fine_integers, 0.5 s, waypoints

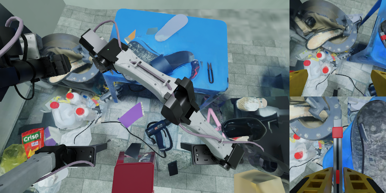R 406 170 57, 40 30 -86, 51 -86 -6, 14. L 328 333 180, 57 12 -81, 20 -98 0, 93. Camera 85 -1 609, 28 -1 -96, -1 -100 1
40624,16955,5677,-27619,-7419,-7156,1353,32762,33264,17975,-29150,-2946,-9393,9302

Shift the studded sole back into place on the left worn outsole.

40414,17277,2501,-27815,-7480,-6945,0,32774,33259,17972,-29153,-2962,-9415,9352
